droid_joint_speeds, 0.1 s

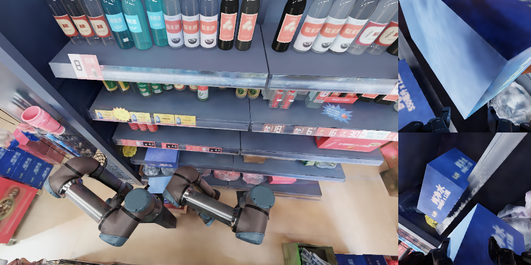R joints 153 9 110 -118 113 57, 186 135 -700, 75 66 -2, 36 -44 -82, 54. L joints 147 -2 113 -39 153 188, 215 438 -681, 83 -36 -42, -14 59 -80, 53. Camera -196 -11 729, 55 1 -83, -2 -100 -2

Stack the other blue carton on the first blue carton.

[-0.01, -0.04, -0.09, 0.13, -0.01, 0.00, 0.39, 0.00, 0.09, -0.02, -0.09, 0.00, -0.01, 0.39]
